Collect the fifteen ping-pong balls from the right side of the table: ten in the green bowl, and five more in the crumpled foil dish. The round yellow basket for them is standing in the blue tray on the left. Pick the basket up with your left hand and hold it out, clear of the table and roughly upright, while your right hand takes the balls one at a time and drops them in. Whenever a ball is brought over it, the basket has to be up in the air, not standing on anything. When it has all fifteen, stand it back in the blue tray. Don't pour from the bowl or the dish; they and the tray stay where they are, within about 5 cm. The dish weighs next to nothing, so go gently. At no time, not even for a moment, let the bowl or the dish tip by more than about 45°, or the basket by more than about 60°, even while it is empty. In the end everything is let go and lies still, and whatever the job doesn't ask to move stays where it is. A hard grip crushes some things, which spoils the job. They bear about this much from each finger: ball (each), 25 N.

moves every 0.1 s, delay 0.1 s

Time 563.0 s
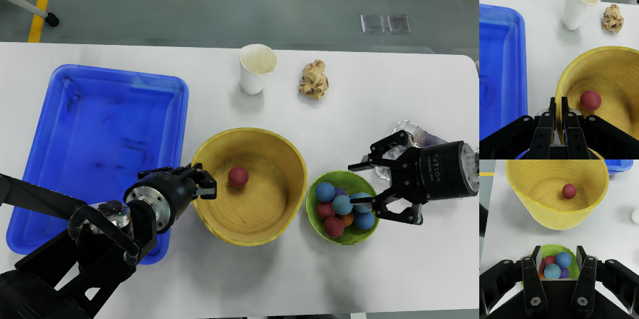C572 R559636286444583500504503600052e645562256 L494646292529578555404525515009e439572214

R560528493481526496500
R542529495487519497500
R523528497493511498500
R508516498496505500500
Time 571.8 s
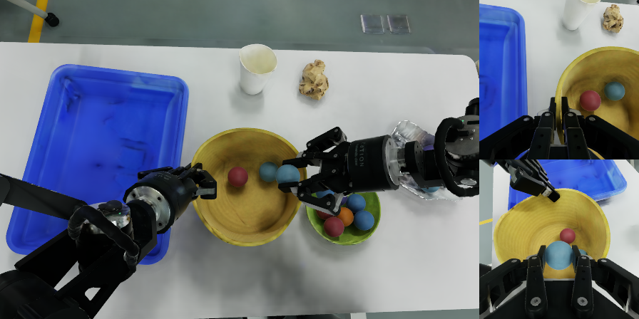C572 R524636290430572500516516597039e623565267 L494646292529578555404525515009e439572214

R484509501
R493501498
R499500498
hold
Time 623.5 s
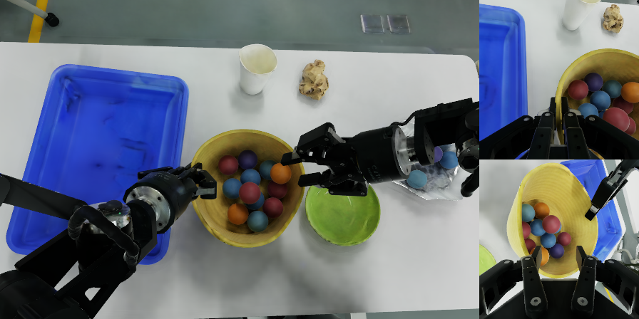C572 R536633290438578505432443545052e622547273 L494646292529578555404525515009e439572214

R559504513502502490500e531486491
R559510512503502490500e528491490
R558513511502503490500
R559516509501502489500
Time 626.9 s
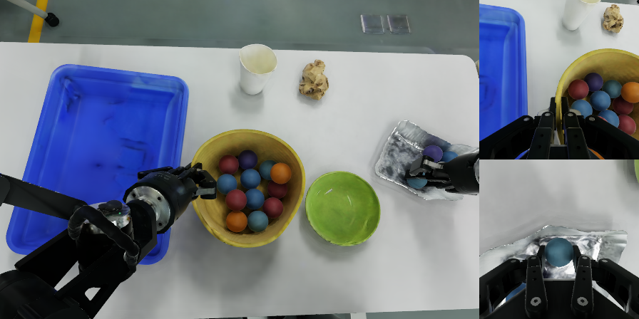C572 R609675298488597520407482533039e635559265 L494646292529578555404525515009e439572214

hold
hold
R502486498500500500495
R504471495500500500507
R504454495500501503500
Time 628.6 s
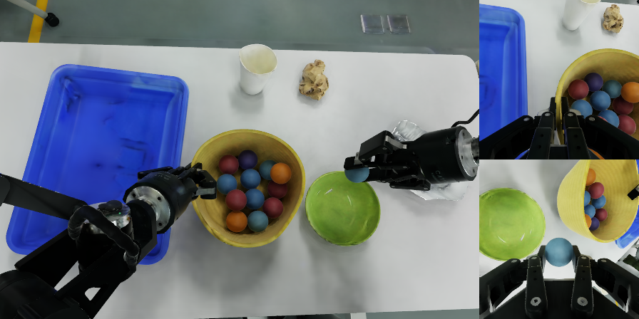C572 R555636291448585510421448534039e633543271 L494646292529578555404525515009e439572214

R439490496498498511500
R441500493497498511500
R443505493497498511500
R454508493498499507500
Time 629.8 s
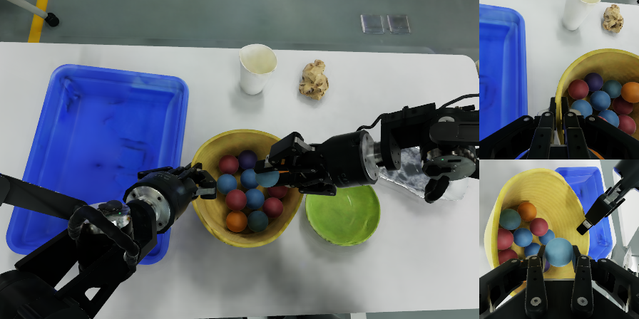C572 R519634287431573504433434534043e615556273 L494646292529578555404525515009e439572214

R516494503500502499509
R533491505500503499500
R550492510499507496500
R558495512499510493500
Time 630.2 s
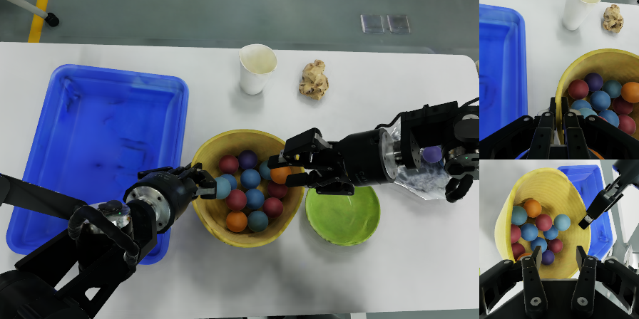C572 R530632289433574506433436538052e622552272 L494646292529578555404525515009e439572214

R561501512499511493500
R561506511499511493500
R562512509499511493500
R561516508498511493500e530497482
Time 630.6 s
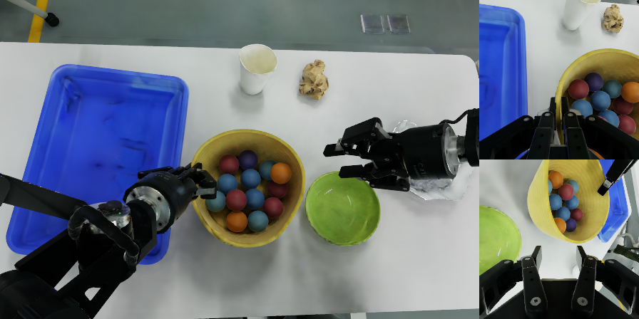C572 R553634294442580515434443549052e637547268 L494646292529578555404525515009e439572214

R560518508498512493500
R559518507498512493500
R559518507498512493500
R560517508498512493500
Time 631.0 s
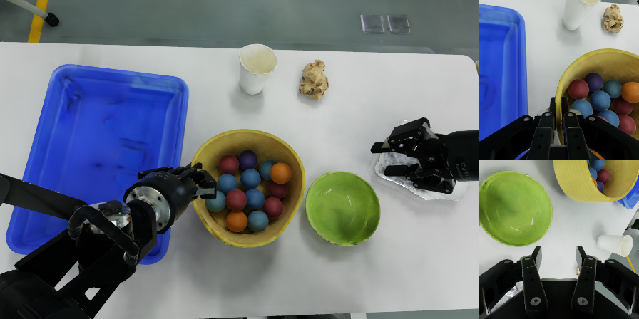C572 R577641298454586522437451561052e646546262 L494646292529578555404525515009e439572214

R560517507498511493500
R560518507498511493500
R560518507498512493500
R559517506499512493500
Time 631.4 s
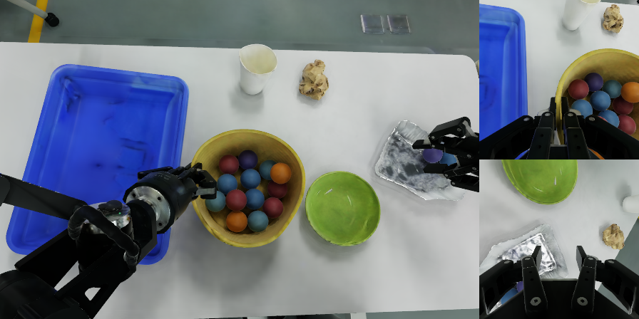C572 R600648303466590527444458571052e651546258 L494646292529578555404525515009e439572214

R556519506499511493500
R552521506498510494500
R535522507498507496500
R519523506499503497500
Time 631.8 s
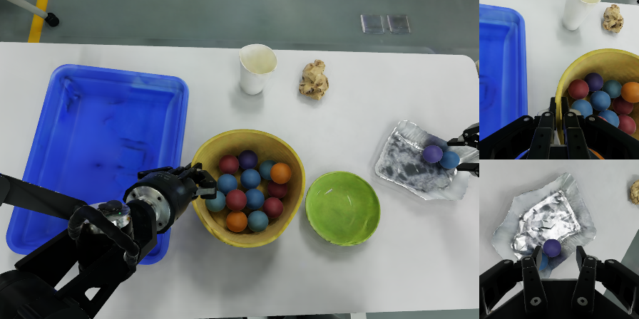C572 R621656307478593529451464579052e653549256 L494646292529578555404525515009e439572214

R506514502
R501505499
hold
hold
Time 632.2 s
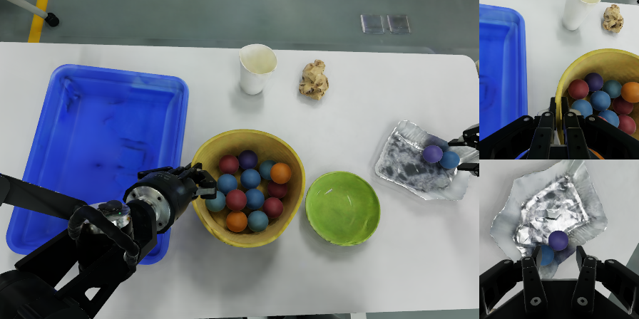C572 R622660308479593529451464580052e650553257 L494646292529578555404525515009e439572214

hold
R497511502
R494521505
R491524504
R491523505
R493520506
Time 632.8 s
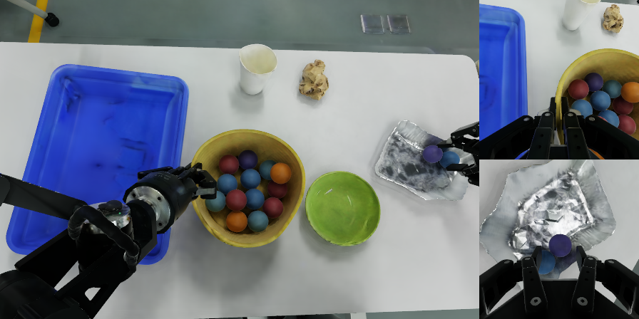C572 R620668310480594529451465579052e645559258 L494646292529578555404525515009e439572214

R493517505
R494512504499500501495
R495509502499500501495
R498505501500500500490
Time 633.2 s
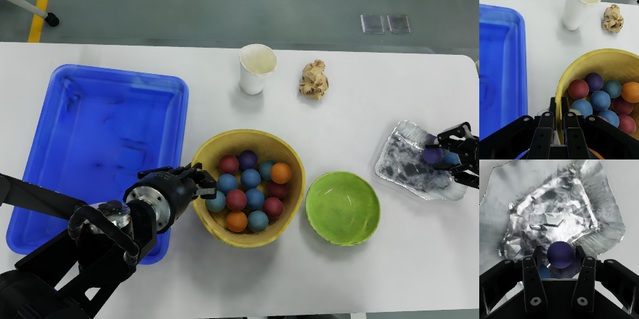C572 R619674312479594528451465580048e640565259 L494646292529578555404525515009e439572214

R498502500500500500490
R499500501500501500491
R500500501500501500495
hold
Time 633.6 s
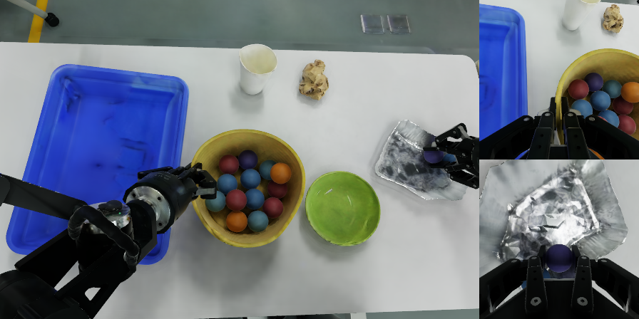C572 R618674312480594528451465580039e640565259 L494646292529578555404525515009e439572214

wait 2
R500500500500500500507
R503486495
R507473491
R508456489500500502500
R505447486499499504500
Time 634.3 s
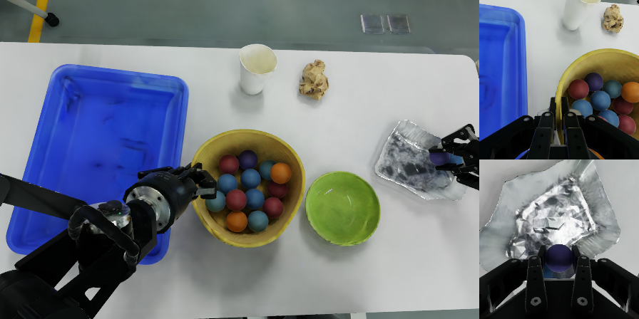C572 R618665308478594527451465580039e646558258 L494646292529578555404525515009e439572214

R482455489498499506500
R461467493498499507500
R444475494497497509500
R443479495497498509500
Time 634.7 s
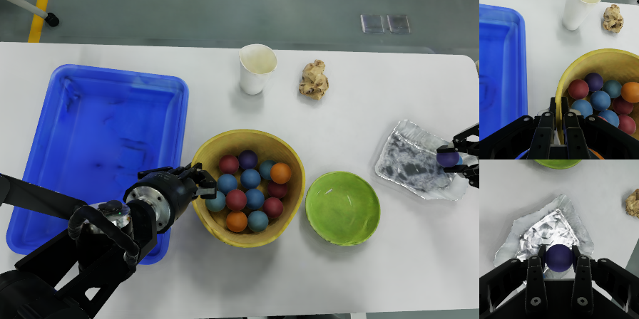C572 R605651303468592522454465581039e652547257 L494646292529578555404525515009e439572214

R440481495497498509500
R440482493497497509500
R440482494497497508500
R440482494497497508500
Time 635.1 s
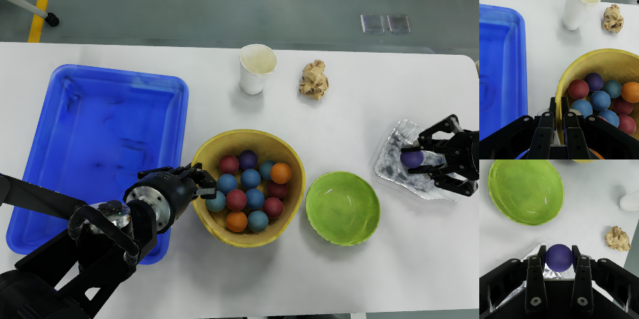C572 R584644300458589517456463582039e648547260 L494646292529578555404525515009e439572214

R439482493497497509500
R439483492497497509500
R439483492497497509500
R439483492497497509500
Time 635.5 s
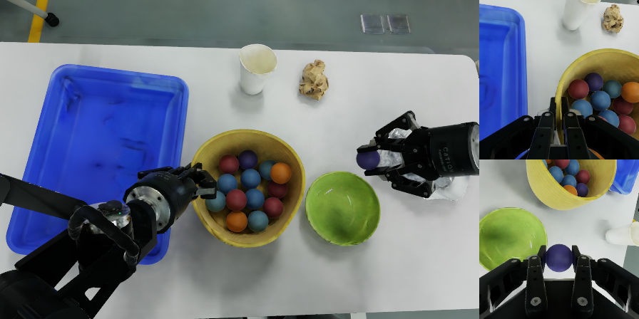C572 R557636295445583510459463583039e639551266 L494646292529578555404525515009e439572214

R439488492497497508500
R438493491497497508500
R440502490497497509500e465526505
R443509489497497509500e464529501
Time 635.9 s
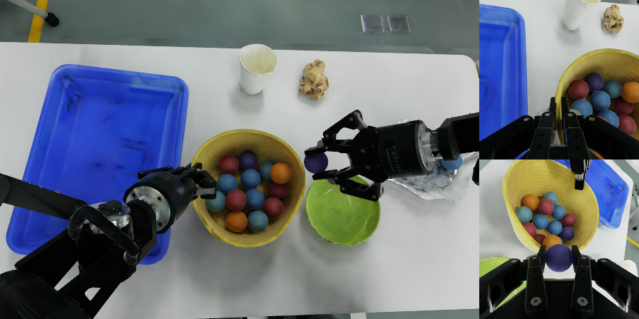C572 R532633292435576505461461583039e627557269 L494646292529578555404525515008e439572214

R456513488497498505500
R466511490498499502500
R482506496
R494501498
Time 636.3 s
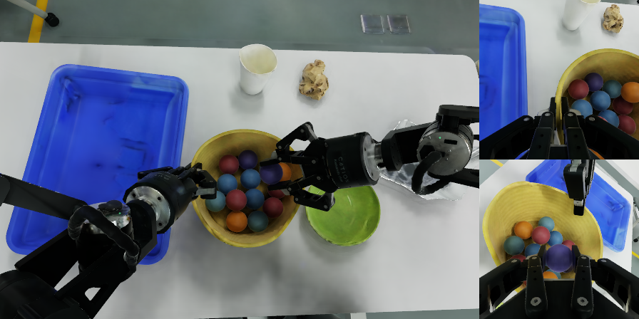C572 R519637288431573501461462584039e616564269 L494646292529578555404525515008e439572214

hold
hold
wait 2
R501499501500500500514
R500498501500500500509
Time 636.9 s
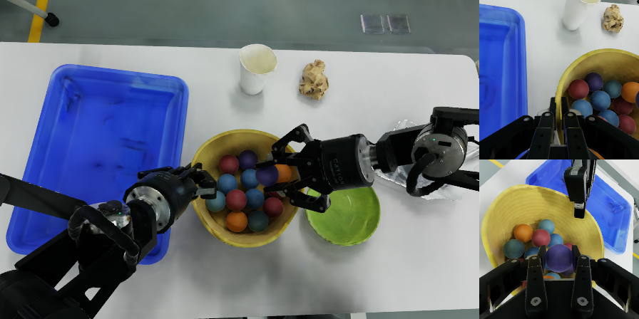C572 R519637288431573501461462584043e617563269 L494646292529578555404525515008e439572214

R516493502501499499500
R532487504502499497500
R551488509504498491500
R560491509505496486500
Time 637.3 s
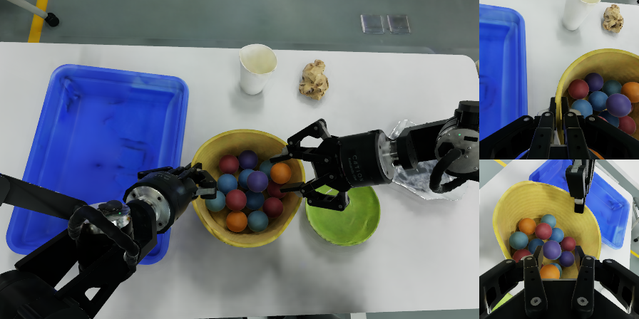C572 R527634289434575501459462583048e622560270 L494646292529578555404525515008e439572214

R563498511506496485500
R562504511506496485500
R562510509505496485500
R561513509505496486500
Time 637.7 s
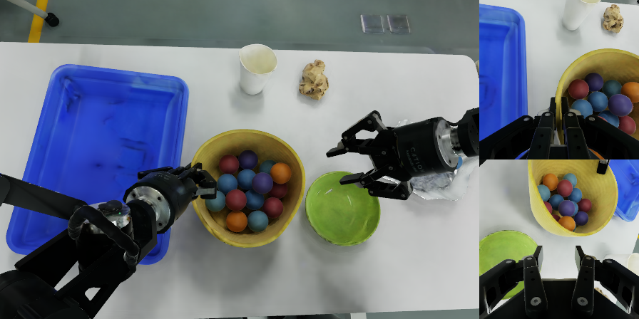C572 R552635293451587504446466577048e633549269 L494646292529578555404525515008e439572214

R561515508505496485500
R560515507505496485500e509480498
R559514507505496486500e506481499
R559512510506496486500
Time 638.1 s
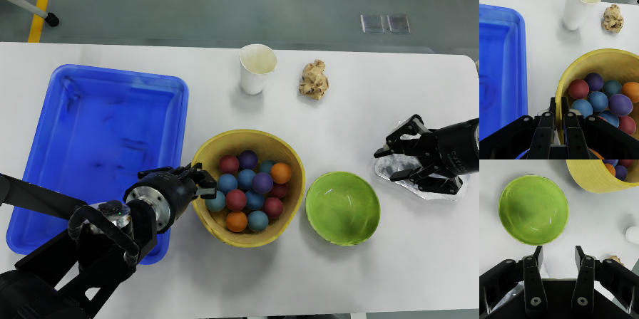C572 R577642296470595508435473571048e639543268 L494646292529578555404525515008e439572214

R559513509505496485500
R560514508505496485500
R560515507505496486500
R560515507505496486500
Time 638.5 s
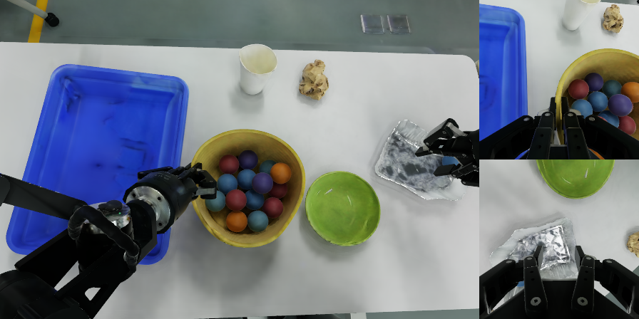C572 R604649301492598517424483563048e642540266 L494646292529578555404525515008e439572214

R557518506504496486500e500502500
R554519506504497486500e497506502
R537520506503497490500
R522522504501498495500
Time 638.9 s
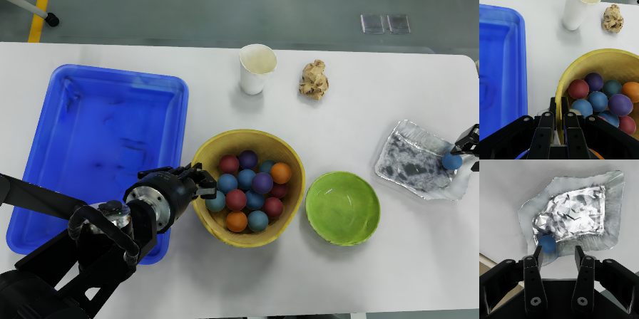C572 R625656305508597524419493558048e642541266 L494646292529578555404525515008e439572214

R510515501
R503506498
hold
hold
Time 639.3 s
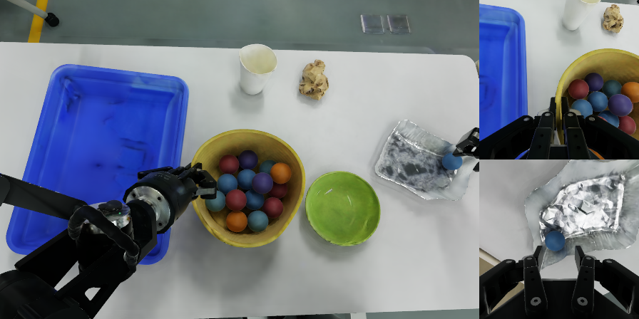C572 R628660305510597524418494558048e641545266 L494646292529578555404525515008e439572214

hold
R501501498501493496505
R501501497503485492505
R499501496504480490500
R499501496505477488500
R499502495505472486500
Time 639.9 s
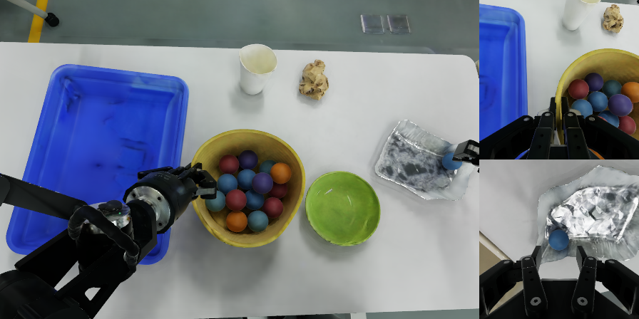C572 R629661303516593534406505533052e638545268 L494646292529578555404525515008e439572214

R498503495506469485500
R499504496506470485500
R499506496505470484500
R500515502504479489500
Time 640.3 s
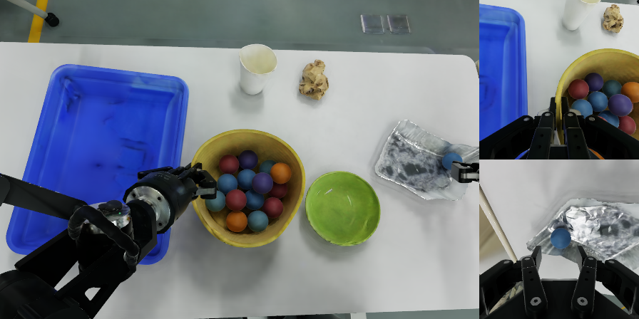C572 R631663302518584551404527490052e632548270 L494646292529578555404525515008e439572214

R500524507502488494500
R504525511501495497500
R504525511
R503519510500500500495
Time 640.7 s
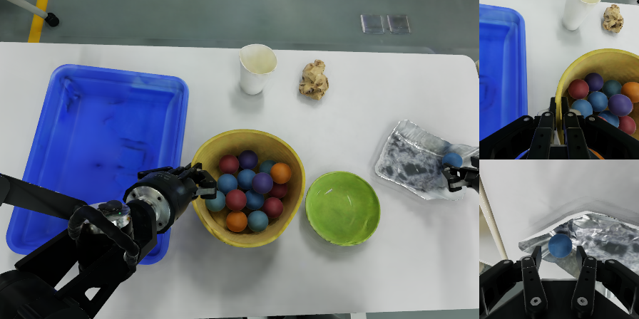C572 R632672306517582555407532480052e627556270 L494646292529578555404525515008e439572214

R501514507500500500495
R500508503500500500490
R500503500500500500490
R500500499499500500490
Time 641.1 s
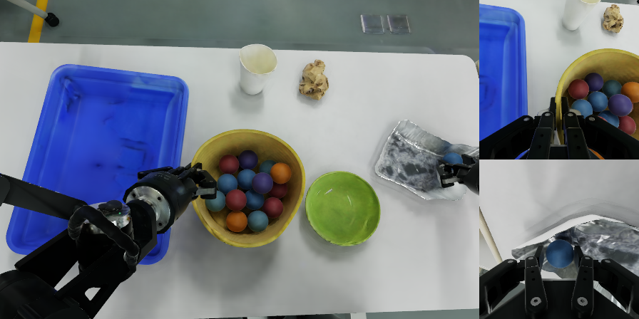C572 R633676308517582555407532480041e626561268 L494646292529578555404525515008e439572214

R500500500500500500494
hold
hold
R497487492500500500495
R495473485500500500507
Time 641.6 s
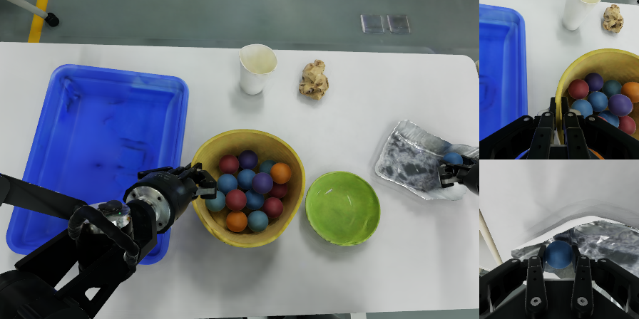C572 R632675306516582554407531480039e627557269 L494646292529578555404525515008e439572214

R489459480498501504500
R484451477496503508500
R467458486494504513500
R452467494492505516500
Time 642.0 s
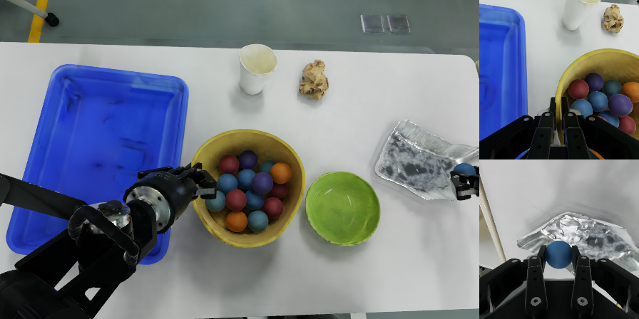C572 R623658296509588547404520481039e630543272 L494646292529578555404525515008e439572214

R442474500492504517500
R441477502492504516500
R440479501492504516500
R439480501492504517500
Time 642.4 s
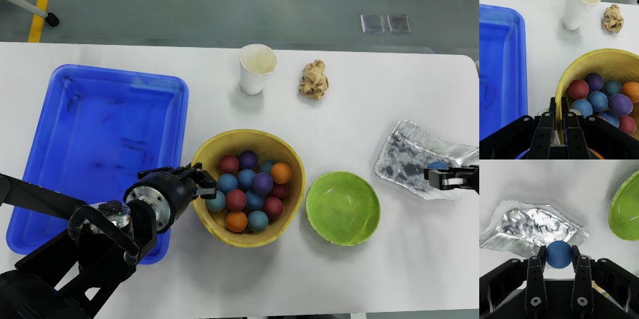C572 R598649294490593534401494487039e631534272 L494646292529578555404525515008e439572214

R440481500491504517500
R440481501492504516500
R440481501492504516500
R439481500491503516500
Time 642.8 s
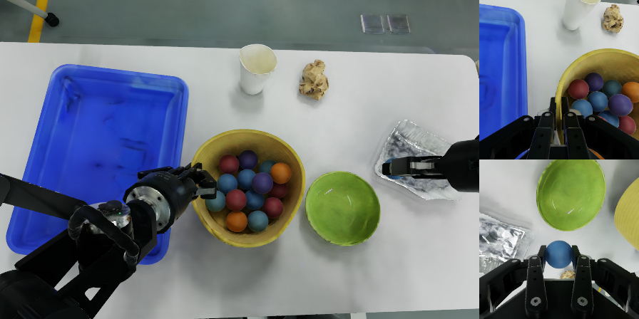C572 R572641292468592522405468497039e629533273 L494646292529578555404525515008e439572214

R440482500491504516500
R439483498491504517500
R439488496491504517500
R438492495491504516500
